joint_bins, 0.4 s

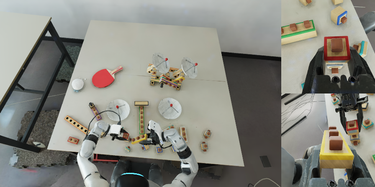R joints -49 -43 19 -9 51 67 60, 252 -16 177, -9 89 -44, 90 -11 -42, 31. L joints -63 47 -82 47 -60 -24 -78, 287 75 70, -17 -85 -50, -98 18 3, 31. Camera 65 -12 1050, 47 2 -88, 6 -100 1

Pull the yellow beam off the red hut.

128 128 128 128 128 128 128 0 130 127 126 128 132 126 134 0
